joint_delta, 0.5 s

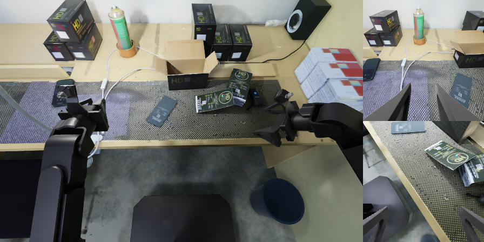R joints 1 40 4 -100 -44 45 54, 462 -252 170, 39 54 -75, 82 -58 0, 99. L joints -12 -9 5 118 10 0 -36, 501 260 233, 94 1 -33, 1 -100 0, 35. Torso joints 14. Base. Camera 218 26 624, 48 -3 -88, -3 -100 2

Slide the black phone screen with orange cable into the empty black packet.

L500500500500500500500501 B525504501
